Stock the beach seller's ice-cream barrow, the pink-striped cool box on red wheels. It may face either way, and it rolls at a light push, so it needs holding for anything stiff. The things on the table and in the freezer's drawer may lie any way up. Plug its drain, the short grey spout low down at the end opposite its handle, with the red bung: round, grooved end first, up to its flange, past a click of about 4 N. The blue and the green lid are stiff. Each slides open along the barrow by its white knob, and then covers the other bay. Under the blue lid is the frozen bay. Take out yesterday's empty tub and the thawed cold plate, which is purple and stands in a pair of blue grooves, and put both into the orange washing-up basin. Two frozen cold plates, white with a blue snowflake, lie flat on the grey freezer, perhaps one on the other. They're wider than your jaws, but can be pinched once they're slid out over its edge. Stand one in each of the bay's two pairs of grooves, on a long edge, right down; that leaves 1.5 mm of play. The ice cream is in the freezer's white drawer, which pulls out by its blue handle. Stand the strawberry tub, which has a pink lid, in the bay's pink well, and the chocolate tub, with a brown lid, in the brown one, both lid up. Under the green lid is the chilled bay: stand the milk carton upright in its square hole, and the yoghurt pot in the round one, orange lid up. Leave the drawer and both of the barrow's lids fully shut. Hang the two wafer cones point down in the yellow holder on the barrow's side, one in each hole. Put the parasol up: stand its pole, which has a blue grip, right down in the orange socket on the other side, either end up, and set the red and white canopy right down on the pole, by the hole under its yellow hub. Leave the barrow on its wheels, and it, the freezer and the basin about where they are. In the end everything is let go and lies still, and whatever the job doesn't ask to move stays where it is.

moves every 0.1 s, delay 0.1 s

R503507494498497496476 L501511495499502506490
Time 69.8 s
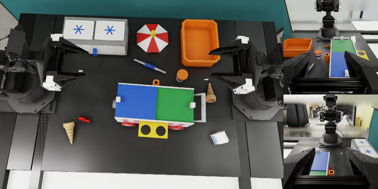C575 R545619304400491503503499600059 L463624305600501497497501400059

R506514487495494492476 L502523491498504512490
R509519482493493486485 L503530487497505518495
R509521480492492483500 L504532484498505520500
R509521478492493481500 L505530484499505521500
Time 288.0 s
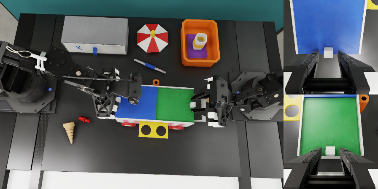C575 R542662284430571505507500600034 L480663288525597498493500400033

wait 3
R509490499 L496487501
R519481499 L493475500
R524475501499497501500 L485468498500503500500
R524473505498494503500 L478468495500506501500
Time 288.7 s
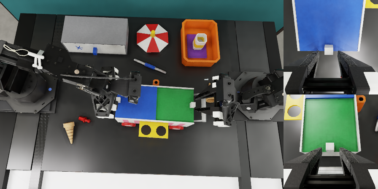C575 R547656284429570503505501600034 L478658288524597498493500400033

R517476514497496504500 L470483491501507502500
R511480521497499504500 L464497486501508502500
R507487523497502503500 L464508487501507503500
R505490523498503503500 L463517488501506504507
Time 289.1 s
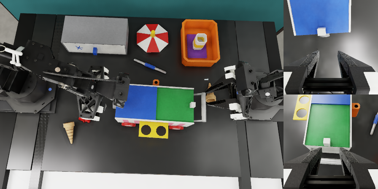C575 R551646289424565498500504600034 L468654284522597497484500401033

R503491522500503503500 L464523489501505503507
R502491523500503503500 L463526488500505503505
R501497515 L474519492500503502500
R500497513500502502500 L476522493500503503500
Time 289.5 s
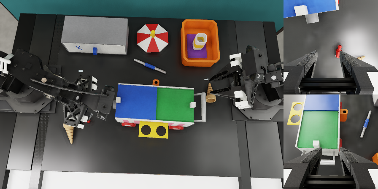C575 R552642296421562500503504600034 L458660280519598496476500403040

R500496512501501502500 L475527493501503503500
R499494516501502502500 L471532490501504503500
R499497513 L478523492501503502500
R498499508500501501500 L483523495501503502500
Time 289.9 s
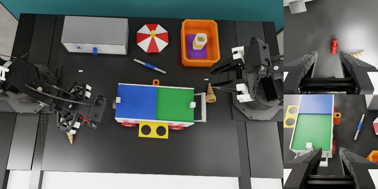C575 R552640301420559502504502600034 L451668276517598495472500404040

R498499503 L486524498501503503500
R498500503 L486527498501502503500
R498501503500500500500 L486526498501502504500
R498501503 L487522499501502504500
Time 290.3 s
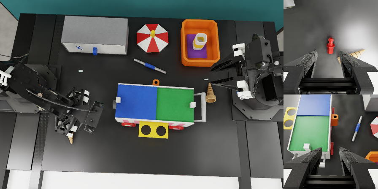C575 R552639302419558501503501600034 L448674275516599494469500405040

R498501502 L490515501501501503500
R498501502 L493514502502501502500
R498501502501500500500 L494514502
R497501503 L494515502502501503500
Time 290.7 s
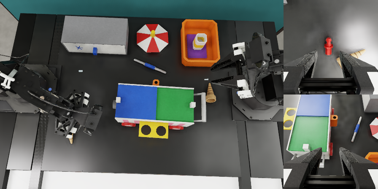C575 R552639302418557501502501600034 L447678274515599494467500405040

R498501503 L495515502501501503500
R498501503 L494516503501500503500
R498501502 L494515503
R498501502 L494512503
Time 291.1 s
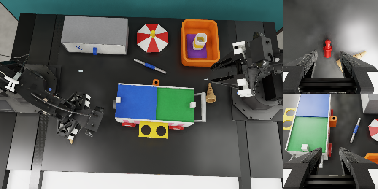C575 R552639303418557501502500600034 L448681274515599494467499406040

R498502501 L494509504
R498502501 L494507504
R498502501 L493507504
R498502501 L493506504
R498502501 L493506504
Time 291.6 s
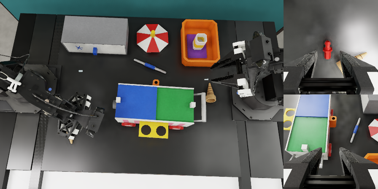C575 R552639303418557501502500600034 L447682274514599494467499406040

L495505503
L497503502
L498502501
hold
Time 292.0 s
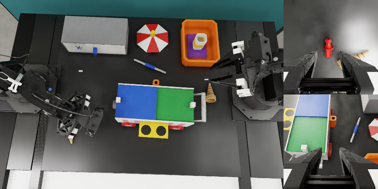C575 R552639303418558501502501600034 L446683275513599495467500406040

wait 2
L500509500
L501516500501501500500
L501517500
L501515500
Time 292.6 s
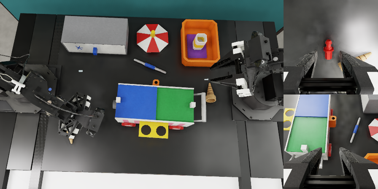C575 R552639303418558502502501600034 L446688275512599496466500406040

L501513500
L502512499
L502510500
L501509500
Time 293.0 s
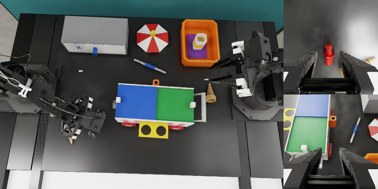C575 R552639303418558502502501600034 L447692275512599496466500406040

L502508499
L503508498
L503506499
L503503499
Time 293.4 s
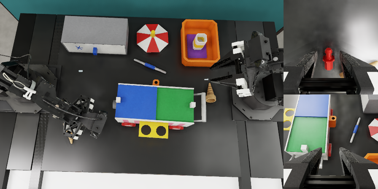C575 R552639303418558502502501600034 L447694275512599496466501406040

L502501499
hold
hold
L501499499
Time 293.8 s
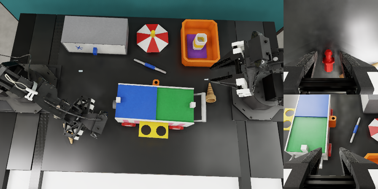C575 R552639303418558502502501600034 L447695274512599496466501406040

L501499499
hold
L501499500499499500460
L501499500499499500460
L501499500499500500473
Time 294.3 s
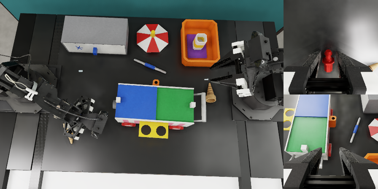C575 R552639303418558502502501600034 L447695274512599496466500406018

L501499500500500499483
L501499500500500499483
L501499501500500500483
hold
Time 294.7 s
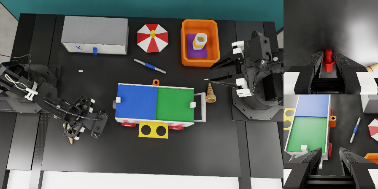C575 R552639303418558502502501600034 L447695274512599496466500406018

hold
hold
hold
L500489500500502500490
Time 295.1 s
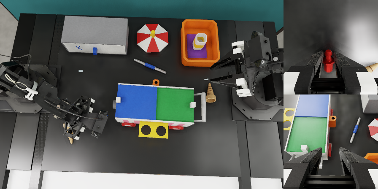C575 R552639303418558502502501600034 L447694275512599496466500406014

L500479500
L501468509499508499490
L502463518499513498490
L501468530500513499490
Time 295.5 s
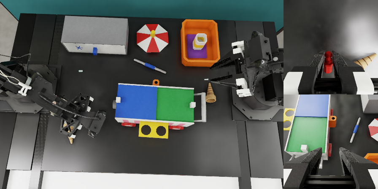C575 R552639303418558502502501600034 L446685279511599494455500411011

L501475535500512499490
L500482531500509499490
L499487533500509500490
L497492535500511500490
